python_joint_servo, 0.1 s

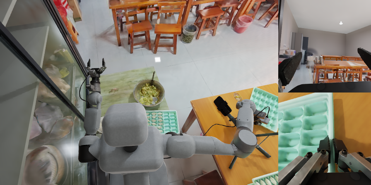R joints 65 -5 -117 56 153 22 59, 174 -972 262, -22 -65 -73, -76 58 -29, 8. L joints 48 -71 -26 -114 -28 8 -8, 630 238 609, 92 -6 39, -12 -98 13, 100. Camera -154 -50 1380, 52 -1 -85, -5 -100 -3
right.servo_j([1.138, -0.095, -2.044, 0.976, 2.675, 0.387, 1.036])
right.gripper.move(0.008)
left.servo_j([0.844, -1.244, -0.454, -1.993, -0.486, 0.141, -0.144])
left.gripper.move(0.100)

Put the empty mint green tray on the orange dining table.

right.servo_j([1.138, -0.097, -2.048, 0.977, 2.678, 0.389, 1.032])
right.gripper.move(0.042)
